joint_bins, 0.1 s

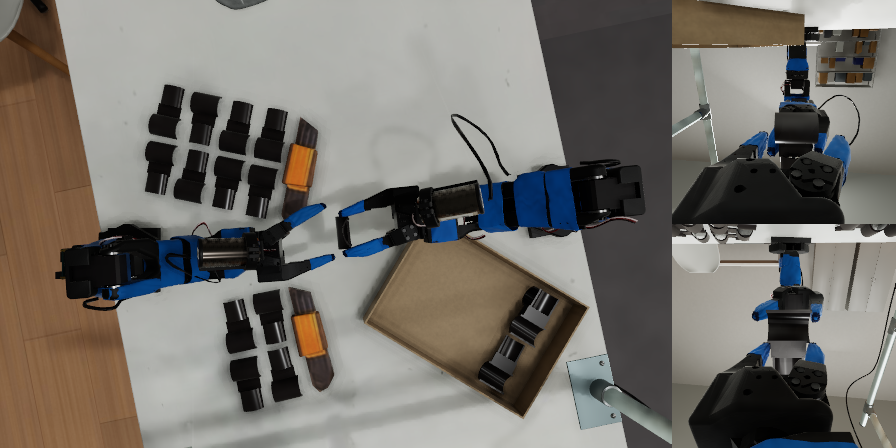R joints 5 -6 53 -47 93, 3 -10 150, 4 100 0, -100 4 -1, 40. L joints -4 5 60 -65 92, -11 24 122, -7 -100 1, 100 -7 1, 57. Camera 1 4 710, 2 0 -100, -14 -99 -1

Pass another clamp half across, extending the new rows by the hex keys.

128 128 128 128 128 40 128 135 117 132 128 125
